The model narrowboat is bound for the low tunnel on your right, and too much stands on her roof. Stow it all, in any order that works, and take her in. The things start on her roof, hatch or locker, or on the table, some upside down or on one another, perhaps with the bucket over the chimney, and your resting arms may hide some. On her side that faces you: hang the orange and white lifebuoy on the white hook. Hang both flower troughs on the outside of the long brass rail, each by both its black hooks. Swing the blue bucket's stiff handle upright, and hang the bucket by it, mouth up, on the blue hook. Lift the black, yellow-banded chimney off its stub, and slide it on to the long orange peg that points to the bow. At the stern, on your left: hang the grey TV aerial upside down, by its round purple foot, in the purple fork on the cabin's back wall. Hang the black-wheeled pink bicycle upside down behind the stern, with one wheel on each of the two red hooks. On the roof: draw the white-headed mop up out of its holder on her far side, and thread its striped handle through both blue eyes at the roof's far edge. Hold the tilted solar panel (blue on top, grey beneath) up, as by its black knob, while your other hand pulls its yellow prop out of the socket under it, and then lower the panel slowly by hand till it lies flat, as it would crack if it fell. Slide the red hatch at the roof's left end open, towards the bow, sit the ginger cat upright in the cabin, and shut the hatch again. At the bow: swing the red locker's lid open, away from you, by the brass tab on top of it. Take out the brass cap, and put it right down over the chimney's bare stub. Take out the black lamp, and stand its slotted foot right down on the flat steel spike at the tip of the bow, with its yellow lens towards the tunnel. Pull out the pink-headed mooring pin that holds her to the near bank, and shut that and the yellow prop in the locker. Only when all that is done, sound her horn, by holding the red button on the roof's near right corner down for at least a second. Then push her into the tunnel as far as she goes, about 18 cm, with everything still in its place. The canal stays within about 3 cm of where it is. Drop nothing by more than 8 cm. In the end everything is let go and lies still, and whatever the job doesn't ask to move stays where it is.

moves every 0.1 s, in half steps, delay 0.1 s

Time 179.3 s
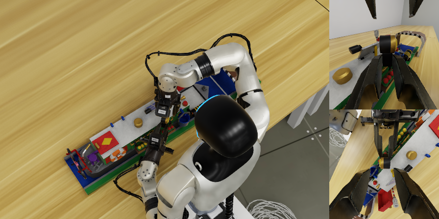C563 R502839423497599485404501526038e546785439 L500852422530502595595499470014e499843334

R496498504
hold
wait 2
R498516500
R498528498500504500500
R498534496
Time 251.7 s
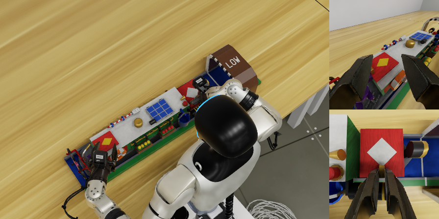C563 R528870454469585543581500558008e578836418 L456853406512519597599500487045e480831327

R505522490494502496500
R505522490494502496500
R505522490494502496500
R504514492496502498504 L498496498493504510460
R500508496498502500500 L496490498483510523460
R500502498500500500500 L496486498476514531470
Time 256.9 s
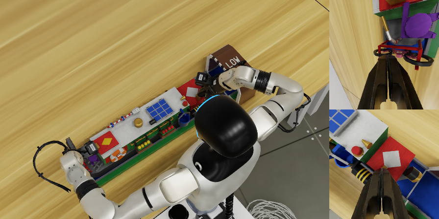C563 R528864453445582515526500596000e590815428 L431860398491588547551545427000e463814339

R502516500
R502518500
R502518500
R500516500
R504514498
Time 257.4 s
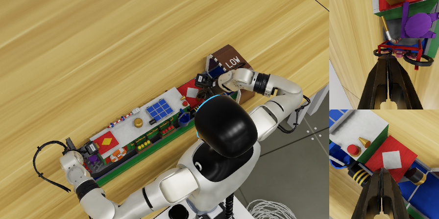C563 R527866454444581516526500596000e590817428 L431860398491588547551545427000e463814339

R508514496
R510514493496500494500
R510514493496500494500
R510494493496500494500
R512474495498502494500
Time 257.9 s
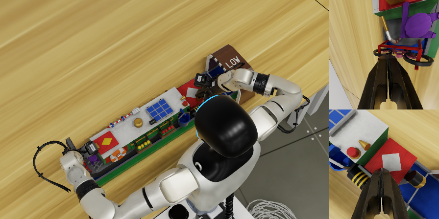C563 R526866454443581516525499597000e589817428 L431860398491588547551545427000e463814339

R508458492
R494446496
R477460483
R467478476
R475490475
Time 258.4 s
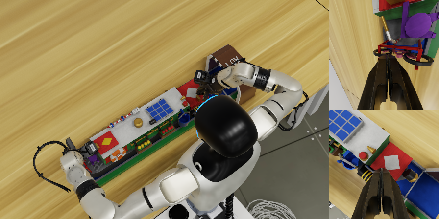C563 R524858451445582515526500597000e588815430 L431860398491588547551545427000e463814339

R481496481
R481498481
R477496481
R483500483
R487500485
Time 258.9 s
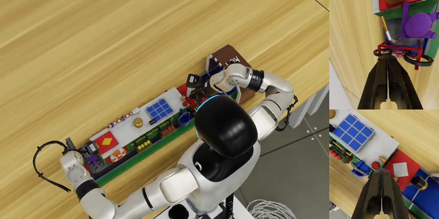C563 R520858448445582515526500596000e584818431 L431860398490588547551545427000e463814339

R491500488
R493504490
R491508490
R489510491
R492508494
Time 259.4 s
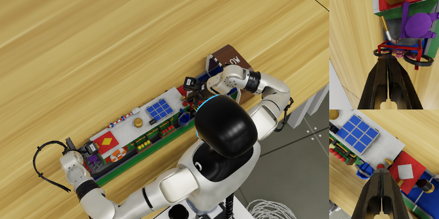C563 R517859445445583514526501597000e582820431 L431860398490588547551545427000e463814339

R496504498
hold
hold
hold
hold
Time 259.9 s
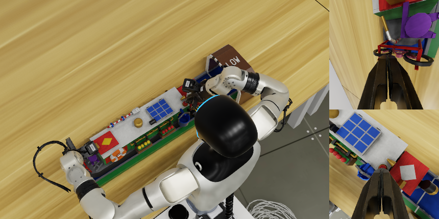C563 R517860445446583514526500597000e581821431 L431860398490588547551545427000e463814339

R498502500
R498504500498500502500
R498506502
R500510502
R502514502
R502516500
R502518498
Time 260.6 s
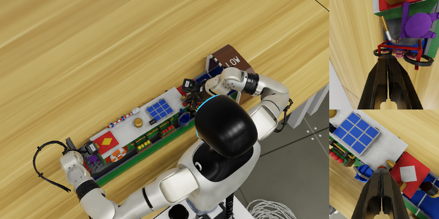C563 R517861446445582515526500596000e581821431 L431860398490588547551545427000e463814339

R502518498
R504516498
R504510498
R504508498
R506508496
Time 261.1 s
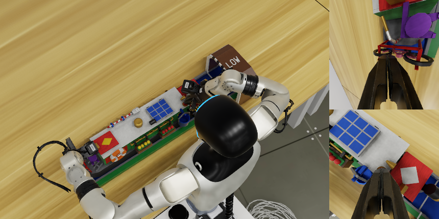C563 R516863446444581515526500596000e582822430 L431860398490588547551545427000e463814339

R506508496
R506508496
R506508496
R506508496
R506508498
R506508498
R506508496
R506508496
R506508496
R506508496
R506508496
R506508496
R506508496
R506508496 L498508502
R506508496 L496516502500498502500
R504490496 L496522502
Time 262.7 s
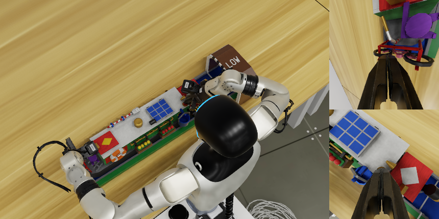C563 R516863446444581515526500597000e582822430 L431861398490588547551545427000e463814339

R502474498498500500500 L498522502
R508460500502504508540 L500522498
R516454499505508514540 L502522498
R524446503509516526538 L502522500
R530442502514520531519 L502522500
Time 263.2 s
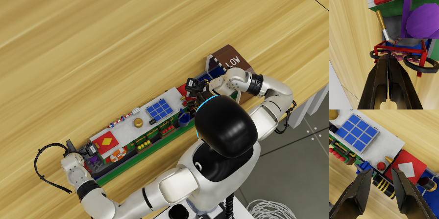C563 R521858445442579518531501595043e587820427 L431865398489587547551546427000e464816340

R532438504516522535507 L506516504
R528432509520520537500 L512510507
R529430513522520537500 L519506511
R531430514524522537500 L523504515
R515444515519512527500 L531502520
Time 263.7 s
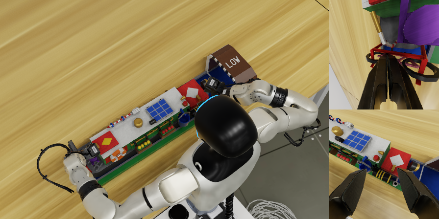C563 R531849444431563536549503587050e600818414 L431867399487588546552546428000e464817340

R503462514515504515500 L539502526
R494480508508500506500 L552504535500506496500
R498492502e504484506 L560504541502508496500
R498496498e506482506 L564504543502508496500
R498498496 L564504543502506496500
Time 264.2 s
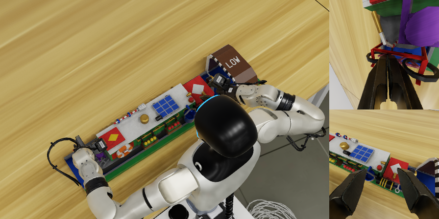C563 R531845446429557541550500587050e603817408 L439867404487588546552546428000e465819341

L562504543500506498500
L562504541500506498500
L562502539500506498500
L560502539500506498500
L560502539500506498500
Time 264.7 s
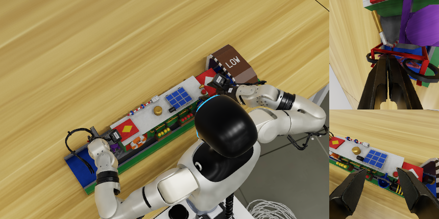C563 R531844446428556541550501586050e604816409 L449867411487588546553545428000e466823346

L562502539500506498500
Re504486504 L562502539502506498500
Re504484506 L562502539500506498500
L558502535500506498500
L554500533500506500500
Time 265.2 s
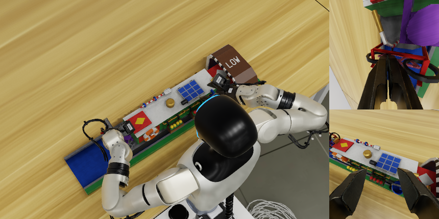C563 R531845446428556541550501587050e604814409 L458867418488588546553545428000e467826351

L539500522500506500500
L533500518500506500500
L533500518500506500500
L533500520502506498500
L533498520502508498500
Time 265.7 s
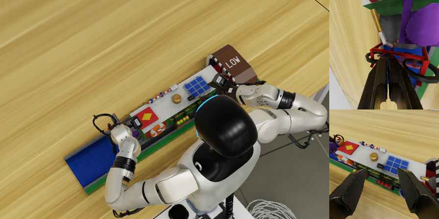C563 R531844446428556541550501586050e604814409 L463867421487588545554545428000e468827356

L533498518502508498500
Re502486504 L529498517500508500500
Re502484506 L529498517500506500500
L529498517502506500500
L529498517502506498500
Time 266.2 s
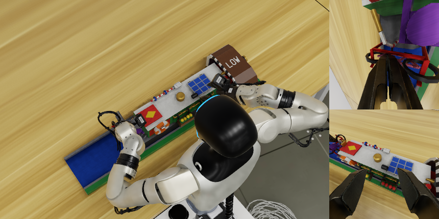C563 R531845446428556541550500587050e605812410 L466867423487588545553545428000e469828358

L529498517502508500500
L525498513502508500500
L523498511500508500500
L520498509500508498500
L518498509500506498500
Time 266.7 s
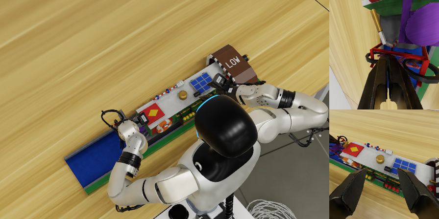C563 R531844446428556541550501586050e605812410 L468867424487588546553545428000e470828360

L518498509502506498500
L516498509502506500500
L516498509502508500500
L516498507502508498500
L516498507502506498500
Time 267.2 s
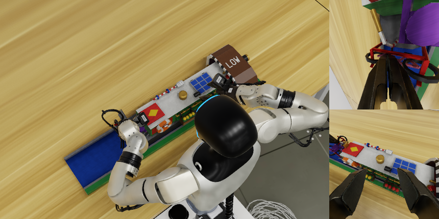C563 R531845446428556541550501586050e605812410 L468867424487588545553545428000e470828360

L516498507502506498500
L506496504502504500500
L500494500500500500500
L500482492
L501472486
L503456482
L501446478
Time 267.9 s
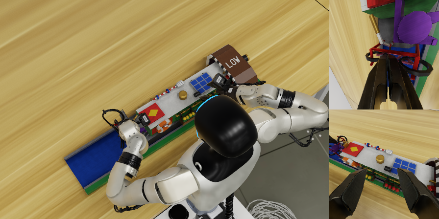C563 R531845446428556541550501586050e605812410 L469864422489589544552543426000e468826359

L501434472502496504540
L500428464502496502540
L497430448502496502538
L495436434502496500518
L494456458504496502506
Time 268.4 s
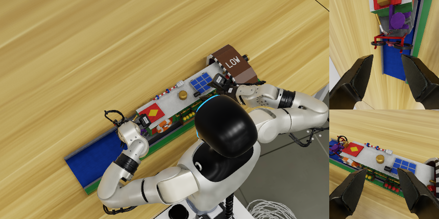C563 R531845446428556541550501586050e605812410 L469850412487589544552544427049e464820355

L499478482e491480484
L500496496e496488498
L498500496
L496502498
L494500498
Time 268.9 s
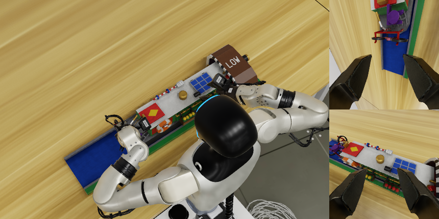C563 R531845446428556541550501586050e605812410 L470847410488588545552545427049e462817352

L494500498
L496500500
hold
hold
hold
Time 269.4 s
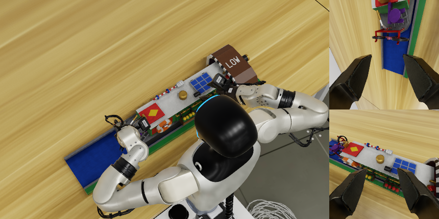C563 R531845446428556541550501586050e605812410 L469847410487588545553545428049e462817352

hold
hold
hold
hold
hold
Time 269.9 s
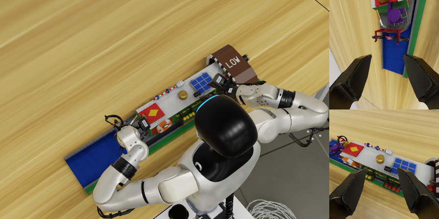C563 R531845446428556541550501586050e605812410 L469847410487588545553545428049e462817352

hold
hold
hold
hold
hold
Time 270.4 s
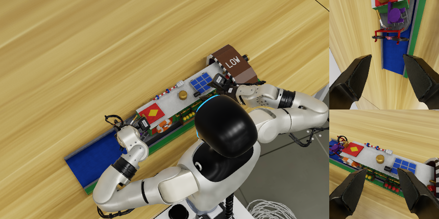C563 R531845446428556541550501586050e605812410 L469847410487588545553545428049e462817352

hold
hold
hold
hold
hold
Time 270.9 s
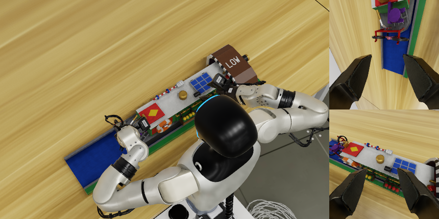C563 R531845446428556541550501586050e605812410 L469847410487588545553545428049e462817352

done
